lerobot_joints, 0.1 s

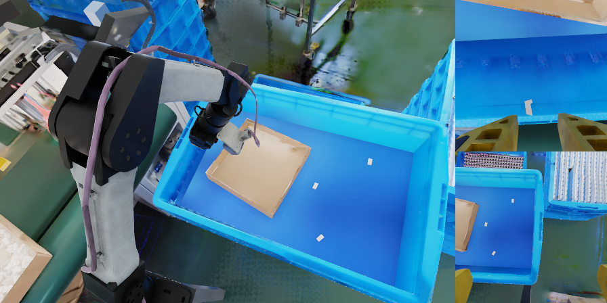R joints -13 76 98 -83 -6 -11, 273 -276 498, 50 0 -86, 0 -100 0, 94. L joints -10 127 78 -44 -30 85, 382 251 148, 3 50 -87, -100 8 1, 30. Camera 80 -20 744, 40 28 -87, 30 -94 -16
{"right_j1.pos": -13.4, "right_j2.pos": 76.0, "right_j3.pos": 98.5, "right_j4.pos": -83.0, "right_j5.pos": -6.5, "right_j6.pos": -11.4, "right_grip.pos": 100, "left_j1.pos": -9.6, "left_j2.pos": 127.2, "left_j3.pos": 78.2, "left_j4.pos": -44.1, "left_j5.pos": -29.7, "left_j6.pos": 84.6, "left_grip.pos": 31}

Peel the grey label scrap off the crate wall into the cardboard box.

{"right_j1.pos": -13.4, "right_j2.pos": 76.0, "right_j3.pos": 98.5, "right_j4.pos": -83.0, "right_j5.pos": -6.5, "right_j6.pos": -11.4, "right_grip.pos": 100, "left_j1.pos": -7.5, "left_j2.pos": 130.2, "left_j3.pos": 78.3, "left_j4.pos": -39.8, "left_j5.pos": -29.3, "left_j6.pos": 86.9, "left_grip.pos": 28}
